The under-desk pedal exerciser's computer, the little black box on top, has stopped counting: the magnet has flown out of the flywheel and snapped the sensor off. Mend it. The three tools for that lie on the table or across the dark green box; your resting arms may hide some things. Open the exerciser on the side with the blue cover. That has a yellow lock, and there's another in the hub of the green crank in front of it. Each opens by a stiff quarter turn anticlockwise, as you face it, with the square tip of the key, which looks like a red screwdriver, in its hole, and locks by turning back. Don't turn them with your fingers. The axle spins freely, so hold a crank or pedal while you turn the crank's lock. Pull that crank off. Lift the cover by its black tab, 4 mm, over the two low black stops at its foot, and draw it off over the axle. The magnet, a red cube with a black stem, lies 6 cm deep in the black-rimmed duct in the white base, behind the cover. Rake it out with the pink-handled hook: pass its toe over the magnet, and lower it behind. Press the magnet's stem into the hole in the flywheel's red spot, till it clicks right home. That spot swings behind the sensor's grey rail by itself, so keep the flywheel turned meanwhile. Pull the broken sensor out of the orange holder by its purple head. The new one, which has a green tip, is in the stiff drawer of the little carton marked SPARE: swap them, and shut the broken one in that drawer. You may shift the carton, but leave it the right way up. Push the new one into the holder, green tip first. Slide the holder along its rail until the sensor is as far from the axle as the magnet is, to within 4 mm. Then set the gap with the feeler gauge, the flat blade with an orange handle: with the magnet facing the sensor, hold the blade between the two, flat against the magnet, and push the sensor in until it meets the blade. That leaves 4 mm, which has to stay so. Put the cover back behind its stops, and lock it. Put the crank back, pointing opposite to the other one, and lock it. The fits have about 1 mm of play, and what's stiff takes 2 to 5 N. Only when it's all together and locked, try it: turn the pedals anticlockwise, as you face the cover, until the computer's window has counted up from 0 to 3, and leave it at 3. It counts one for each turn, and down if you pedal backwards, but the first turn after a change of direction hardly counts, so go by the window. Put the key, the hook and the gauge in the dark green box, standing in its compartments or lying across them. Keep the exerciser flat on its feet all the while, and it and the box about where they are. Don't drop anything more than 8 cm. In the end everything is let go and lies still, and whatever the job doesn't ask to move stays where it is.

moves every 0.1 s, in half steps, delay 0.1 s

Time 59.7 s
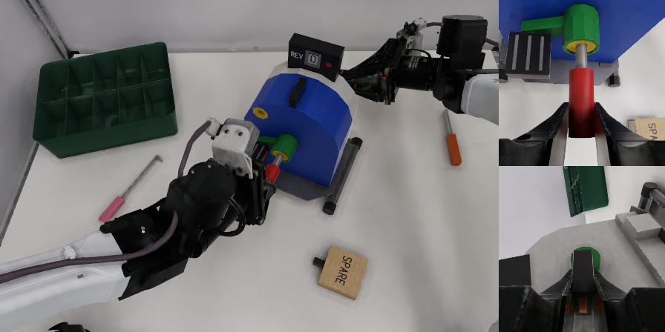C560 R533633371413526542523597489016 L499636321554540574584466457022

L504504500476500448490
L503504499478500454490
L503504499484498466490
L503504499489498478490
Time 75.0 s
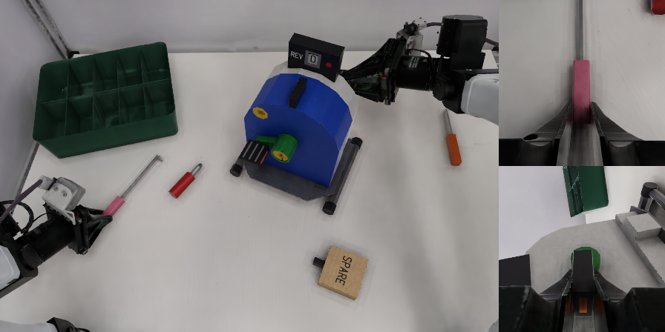C560 R533633371413526542523597489016 L417671324549542576584499446016

L494480506508500507490
L488454514517500514490
L482420524529500523490
L479392530541500529490
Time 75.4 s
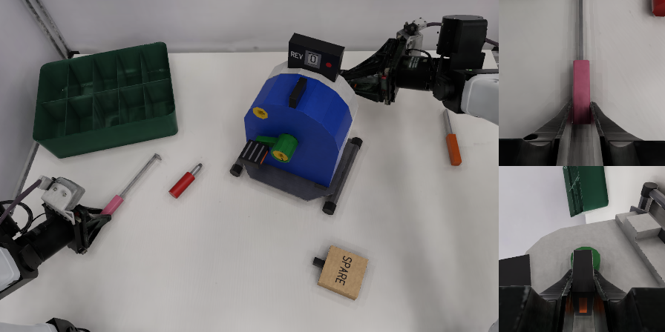C560 R533633371413526542523597489016 L416668326547540579584506447016

L483382527544500531490
L488384521543500530490
L486400526536498534490
L481414535532494538490
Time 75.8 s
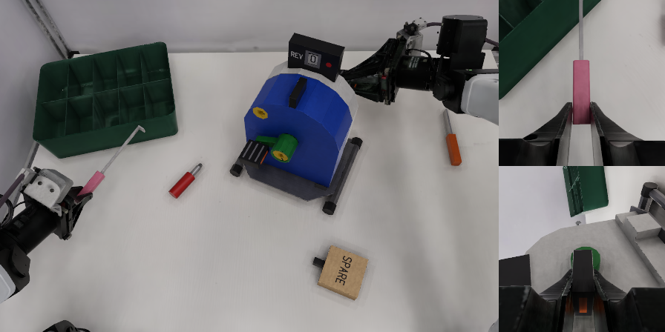C560 R533633371413526542523597489016 L413650330541528587582531452016

L470442554522486544490
L459450571520480552490
L446446587520474559490
L437440593523470563490
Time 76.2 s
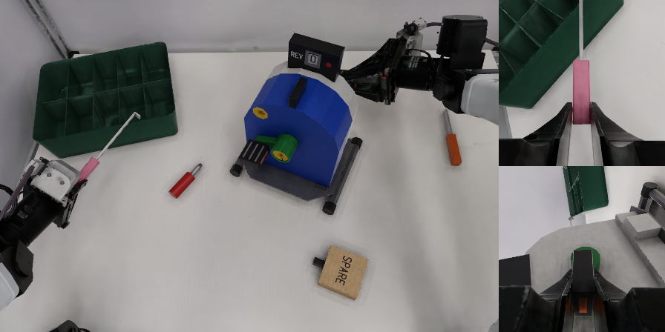C560 R533633371413526542523597489016 L412647336533530590578546456016

L436434592524466564490
L438426592526464565490
L446420587527462563490
L452412583529460564490
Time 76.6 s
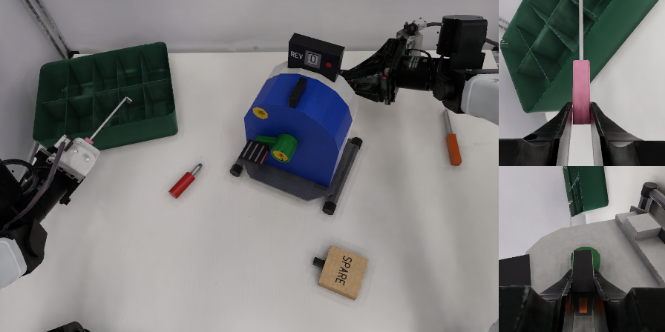C560 R533633371413526542523597489016 L408646346515534593568565466016

L460412578528458561490
L464410574528456561490
L469414570527454558490
L472414564527452556490
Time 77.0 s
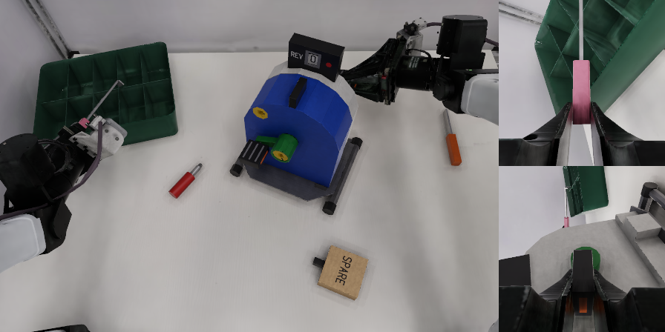C560 R533633371413526542523597489016 L407643356494532595553582476016

L480418557525450555490
L486420551524448552490
L500428537522448551490
L512434525521446548490
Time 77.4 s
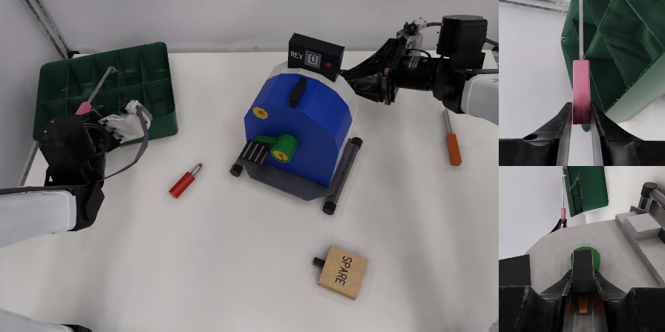C560 R533633371413526542523597489016 L409642364472526593535593485016

L522442505519446545490
L525448496517446539490
L517448486518452530490
L502460488514462521490
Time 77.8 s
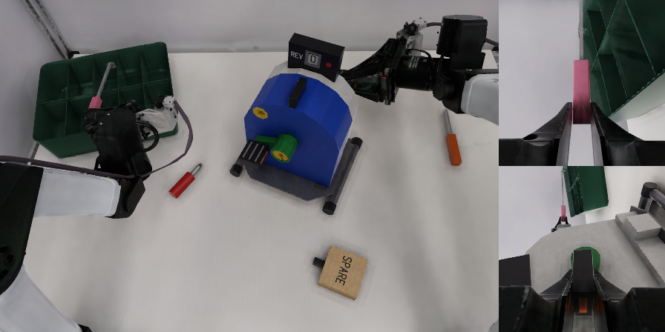C560 R533633371413526542523597489016 L417642366453517587516598489016

L492470489511472513490
L489478494509478509490
L496482498508484507490
L503482504508488507490
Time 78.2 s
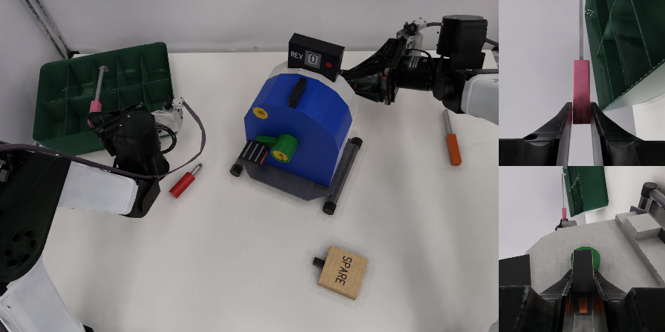C560 R533633371413526542523597489016 L416644363444515582511599489016

L504482505509490505490
L508482507509492505490
L508484507507492504490
L507478508507494504490
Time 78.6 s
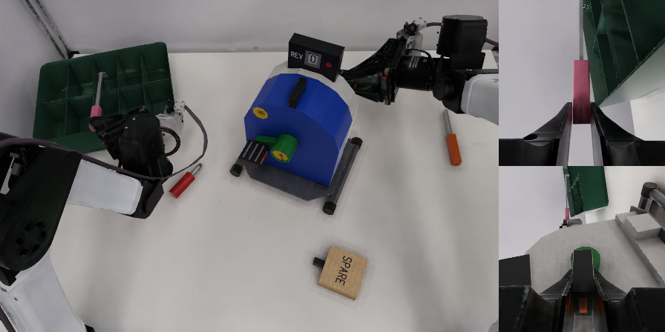C560 R533633371413526542523597489016 L416646363442515580509599487016

L505474507510494503490
L505470507511494501490
L505470507511494501490
L505470507511494501490
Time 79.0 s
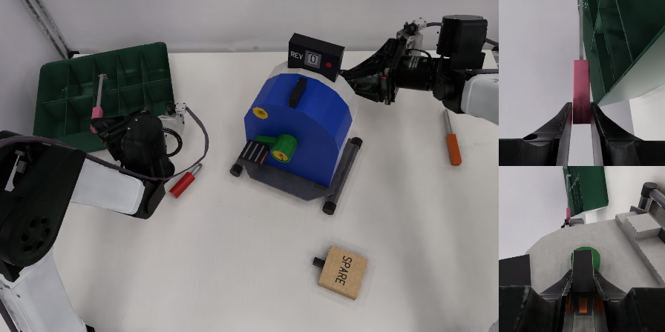C560 R533633371413526542523597489016 L416647363442515580509599487016

L505470507511496501490
L505474507509496500490
L503482504506498501490
L500490500
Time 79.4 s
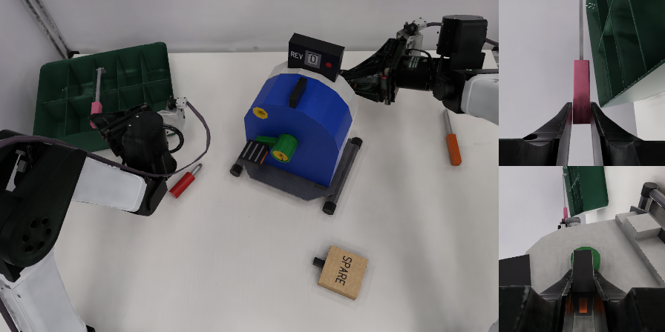C560 R533633371413526542523597489016 L417643364440512579508599491016

hold
hold
hold
hold
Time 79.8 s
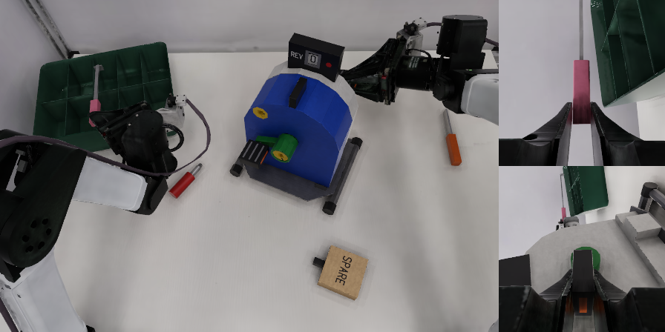C560 R533633371413526542523597489016 L416643364440511579508599492016

L501514498497500501490
L502524496494502503490
L502534496491502504490
L503538495488502505490
L501534494489502503490
L501524494492502502490
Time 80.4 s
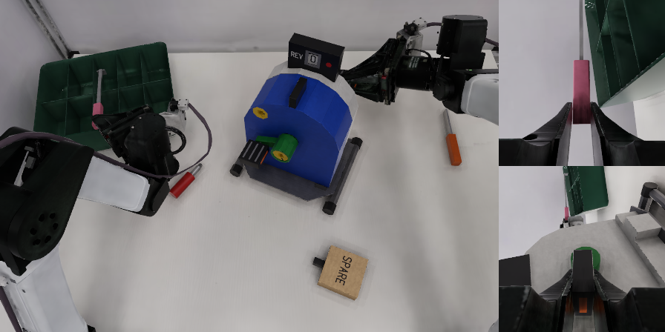C560 R533633371413526542523597489016 L417646364440512579506599489016

L499520493495502502490
L499518493495502502490
L499520493495502502490
L499520493494502503490
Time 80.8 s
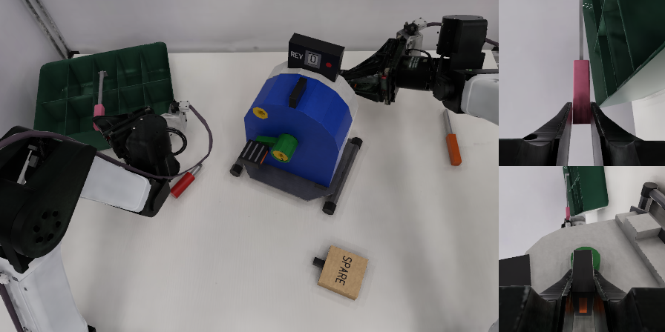C560 R533633371413526542523597489016 L417646364440512579506599489016

L499520493494502503490
L499520493492502502490
L499518493493502501490
L500518491493502501490
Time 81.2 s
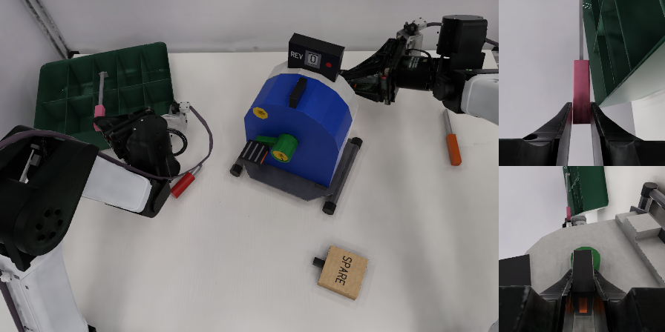C560 R533633371413526542523597489016 L417647364440512579506599489016

L500518491493502501490
L499518493495502502490
L500514496
L501516498495502502490
L500516500
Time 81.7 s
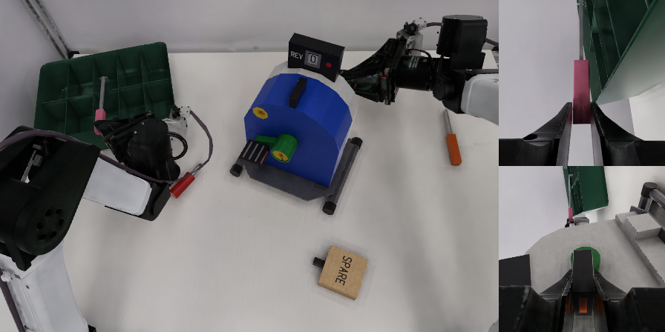C560 R533633371413526542523597489016 L417649363440514579505599486016

L502516501495502502490
L502516501
L502512501
L502508501
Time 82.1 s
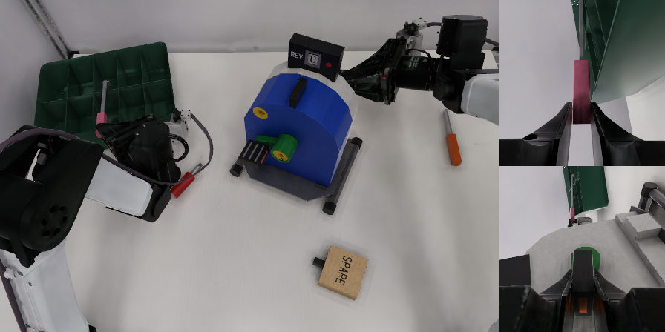C560 R533633371413526542523597489016 L417651363440515579504599484016

L501504503
hold
hold
hold
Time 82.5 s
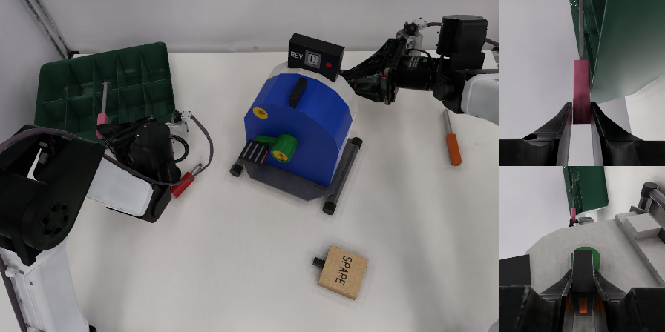C560 R533633371413526542523597489016 L417651363440515579504599484016

L500502500500500500519
L500500500500500500519
L500500500500500500518
hold
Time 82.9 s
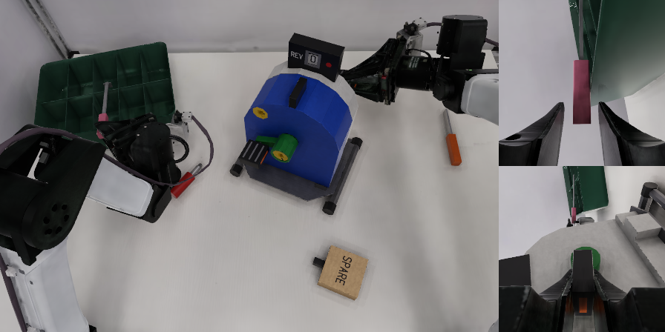C560 R533633371413526542523597489016 L417652363441516579504599483034

hold
hold
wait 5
L500500500500500500527
L500500500500500500527
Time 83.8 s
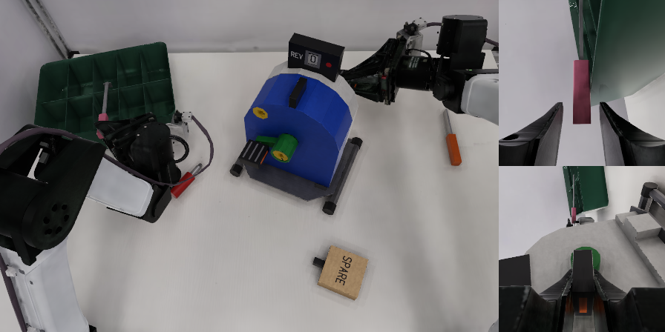C560 R533633371413526542523597489016 L417652363441516579504599483041

L500498500500500500519
hold
hold
hold
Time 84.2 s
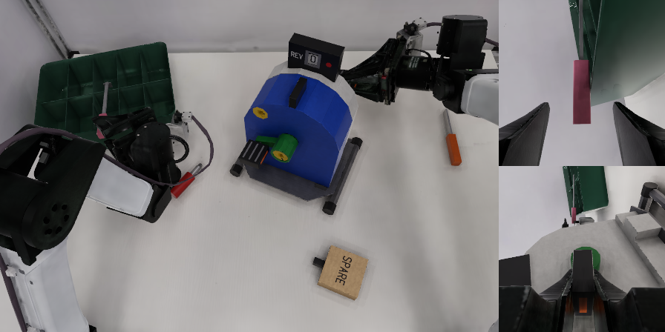C560 R533633371413526542523597489016 L417652363441516579504599483060

hold
L505494473
L511488447
L522474423502502496500
L529448418509502491500
L520444443515498490500
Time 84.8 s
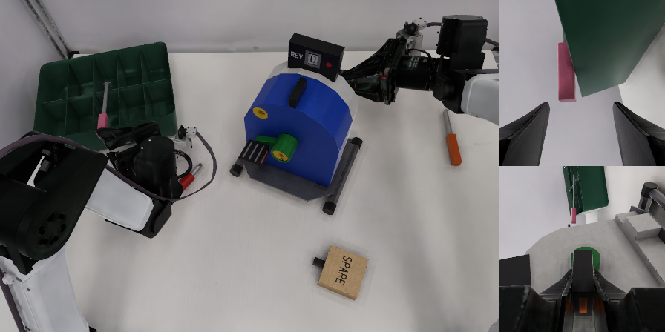C560 R533633371413526542523597489016 L421652354444518581502598479060

L528438456517506482500
L540442465513516475500
L551440457512526470500
L563432459515534465500
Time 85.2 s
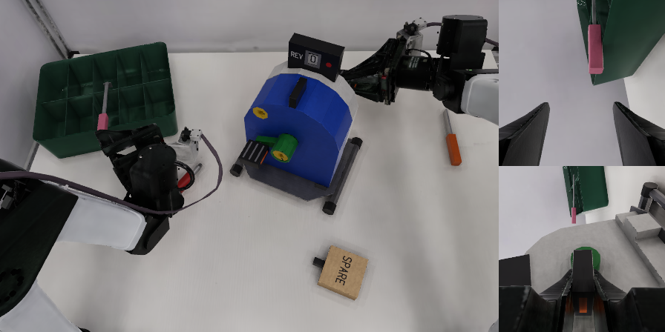C560 R533633371413526542523597489016 L427641348452516586509599487060

L565444456511538463500
L563464452506540464500
L559478446500540466500
L557484442499542465500
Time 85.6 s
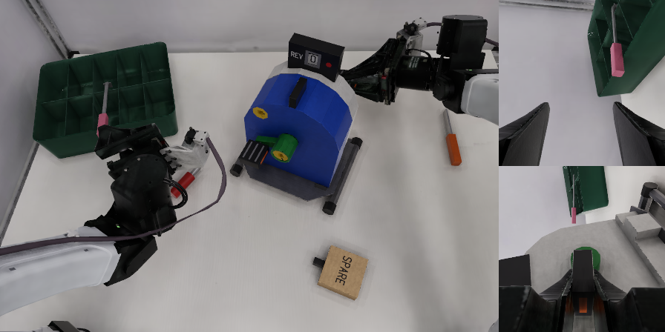C560 R533633371413526542523597489016 L437630341473514595525596493060

L561494438496544466500
L567504436496544466500
L581514448494542474500
L588520459494538481500
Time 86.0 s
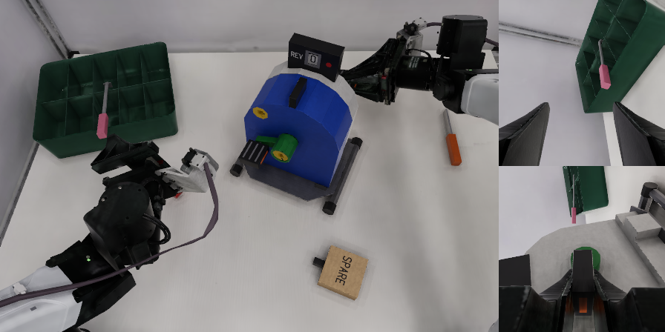C560 R533633371413526542523597489016 L447625331497513599540591489060

L591520472496534486500
L590518481499528493500
L592512491505524496500
L595502497508522493500
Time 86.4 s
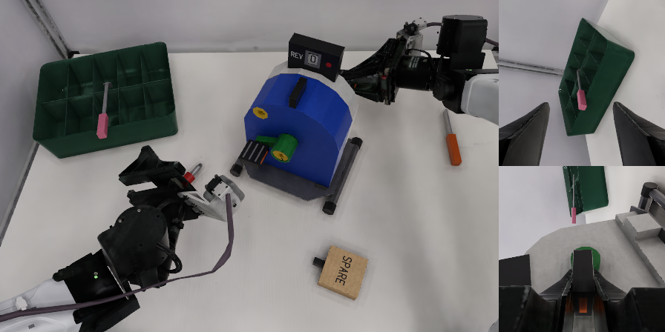C560 R533633371413526542523597489016 L461630327515516598538590479060

L567488502509514491500
L567476498515512490500
L575470496517512489500
L589476492517514489500
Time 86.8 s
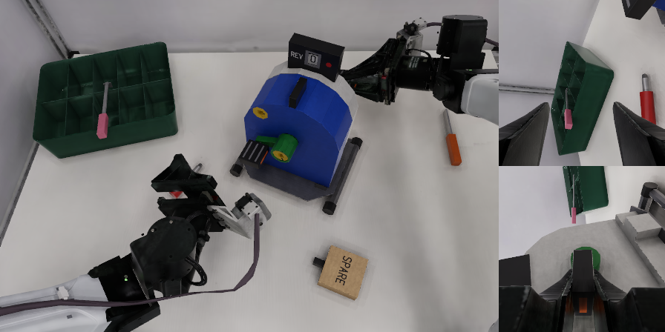C560 R533633371413526542523597489016 L472633326524515596534591477060

L593482485516514491500
L585480483518510487500
L581480481518508487500
L581484485518508487500
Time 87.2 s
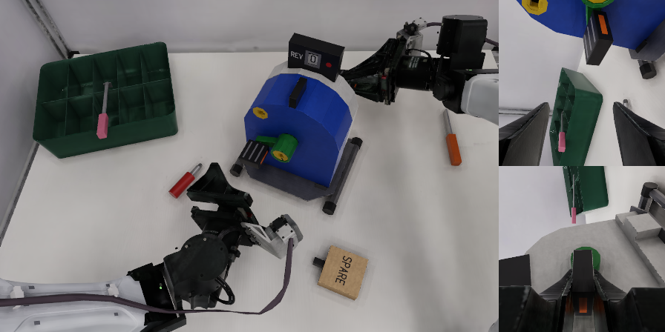C560 R533633371413526542523597489016 L487637322535513593529593477060

L574484495517506486500
L565482502515504485500
L545478504513500484500
L533472516510498485500
